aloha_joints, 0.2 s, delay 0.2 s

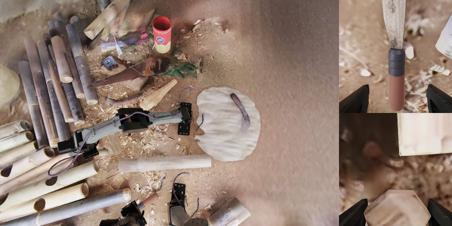R joints 24 144 127 -55 -2 -7, 507 3 42, 25 16 -95, 51 -86 0, 60. L joints 10 75 49 -64 0 -28, 195 266 93, 0 0 -100, 62 -78 0, 57. Camera 68 -5 940, 3 -26 -96, -99 -11 0
[0.182, 1.316, 0.851, -1.109, -0.002, -0.494, 0.64, 0.415, 2.515, 2.210, -0.965, -0.040, -0.115, 0.66]

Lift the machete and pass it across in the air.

[0.182, 1.316, 0.851, -1.109, -0.002, -0.494, 0.63, 0.362, 2.097, 1.761, -0.698, -0.095, -0.151, 0.36]
